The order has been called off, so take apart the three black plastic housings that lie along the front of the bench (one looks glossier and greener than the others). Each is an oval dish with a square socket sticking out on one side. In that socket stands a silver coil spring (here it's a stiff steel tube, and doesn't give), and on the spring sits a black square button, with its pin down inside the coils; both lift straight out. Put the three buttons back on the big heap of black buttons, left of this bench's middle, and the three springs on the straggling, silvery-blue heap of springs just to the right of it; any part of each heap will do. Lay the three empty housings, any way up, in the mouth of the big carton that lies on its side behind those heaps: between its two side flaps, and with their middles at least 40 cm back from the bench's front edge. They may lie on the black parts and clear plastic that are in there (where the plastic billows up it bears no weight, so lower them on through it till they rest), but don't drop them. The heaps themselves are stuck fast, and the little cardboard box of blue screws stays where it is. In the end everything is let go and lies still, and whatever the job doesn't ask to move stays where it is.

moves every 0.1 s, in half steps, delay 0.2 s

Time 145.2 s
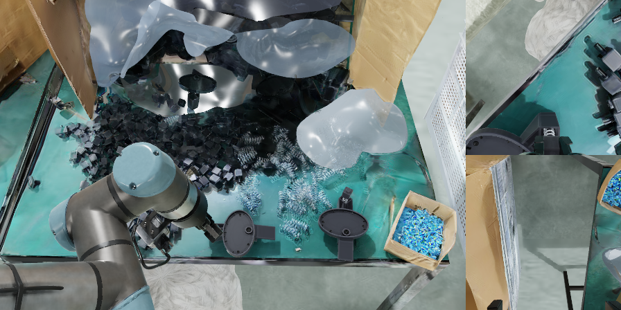C556 R638610339503588547400501506087 L477696341519597517434500575017

hold
hold
L501490502
L500478503
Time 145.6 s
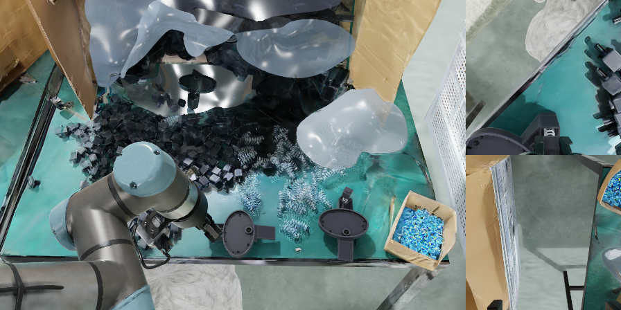C556 R638610339503588547400501506087 L477696341519597517434500575017

L498466501
L501456502
L501460502
L501470502
L501480502
